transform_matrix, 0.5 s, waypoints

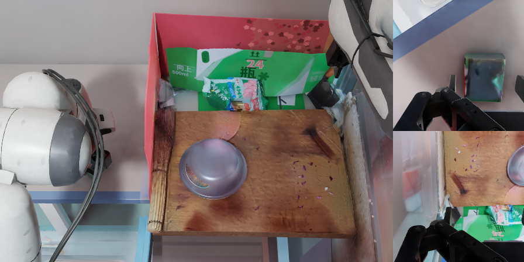R 492 -347 495, 8 0 -100, -3 100 0, 87. L 528 271 29, 0 1 -100, 47 88 1, 74. Camera -130 -59 1227, 54 3 -84, 5 -100 0
right matrix: -0.996 -0.027 0.082 0.492 -0.027 1.000 0.000 -0.347 -0.082 -0.002 -0.997 0.495; gripper: 0.087
left matrix: -0.882 0.471 -0.002 0.528 0.471 0.882 0.009 0.271 0.006 0.007 -1.000 0.029; gripper: 0.074

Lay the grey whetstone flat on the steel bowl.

right matrix: -0.996 -0.028 0.082 0.492 -0.028 1.000 0.000 -0.347 -0.082 -0.002 -0.997 0.495
left matrix: -0.882 0.471 0.005 0.535 0.471 0.882 -0.002 0.270 -0.005 0.000 -1.000 0.010
